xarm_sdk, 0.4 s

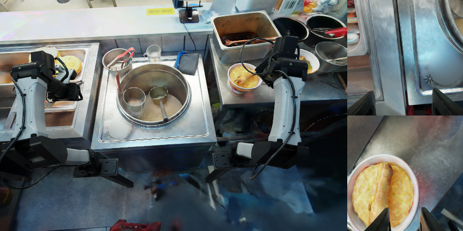R 275 -440 391, 55 -31 -78, -74 -62 -27, 30. L 256 378 324, 27 -1 -96, -5 -100 -1, 54. Camera -188 -34 968, 46 -2 -89, -6 -100 -1
right.set_servo_cartesian([275.0, -440.0, 391.0, -160.7, -34.5, -61.5])
right.set_gripper_position(256)
left.set_servo_cartesian([255.6, 377.5, 323.9, -179.6, -15.4, -2.9])
left.set_gripper_position(463)

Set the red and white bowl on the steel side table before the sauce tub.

right.set_servo_cartesian([273.8, -439.3, 395.9, -160.3, -35.6, -61.9])
left.set_servo_cartesian([255.5, 377.5, 323.9, -179.5, -15.4, -2.9])
left.set_gripper_position(467)
